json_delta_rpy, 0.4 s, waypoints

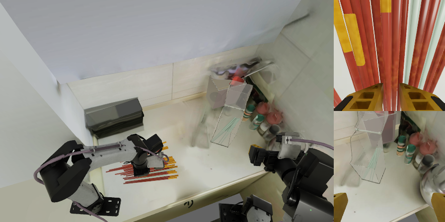R 175 -325 280, 84 0 -54, -1 -100 -1, 94. L 157 134 18, -2 1 -100, -97 -24 2, 16. Camera -98 12 875, 56 3 -83, 6 -100 0

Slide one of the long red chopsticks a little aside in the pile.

{"right": {"position": {"x": 0.0, "y": 0.1, "z": -0.1}}, "left": {"position": {"x": 10.5, "y": -35.6, "z": 43.8}, "rotation": {"roll": -4.7, "pitch": -2.8, "yaw": -0.1}, "grip": 0.29}}
